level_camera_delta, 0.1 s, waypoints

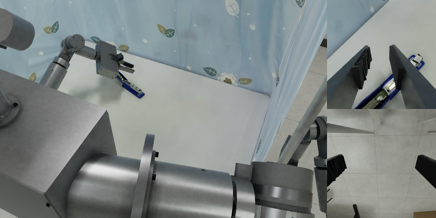R 383 959 464, 0 100 -3, 43 3 90, 96. L -147 962 1034, 79 59 18, 15 10 -98, 24. Camera 1065, 0 77 64, 100 0 0

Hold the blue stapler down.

L409504520496458488499
